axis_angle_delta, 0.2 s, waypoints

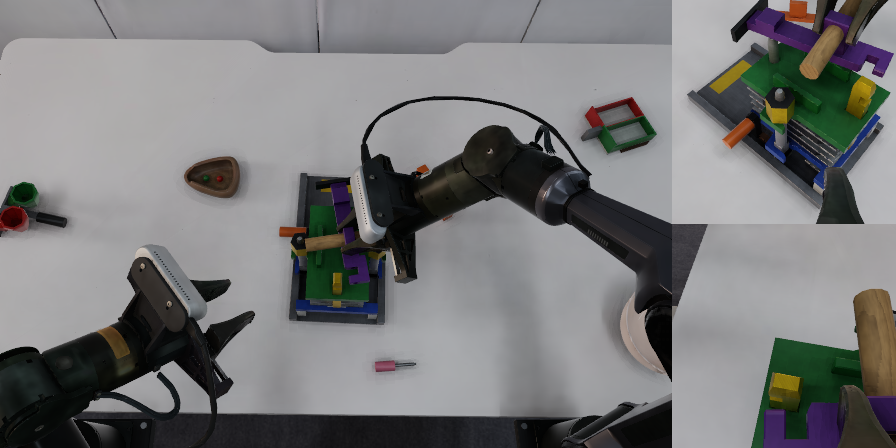R 255 -21 195, -11 70 -71, 99 15 -1, 24. L 152 118 255, 50 -64 -59, -78 -63 2, 40. Camera -1 1 858, 38 0 -92, -1 -100 0

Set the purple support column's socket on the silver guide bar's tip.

right position: -0.2 0.0 -0.2; rotation: 0.32 0.36 0.87 0.4; gripper: 0.0
left position: 0.1 0.1 0.0; rotation: 0.68 0.55 -0.47 0.8; gripper: 4.0
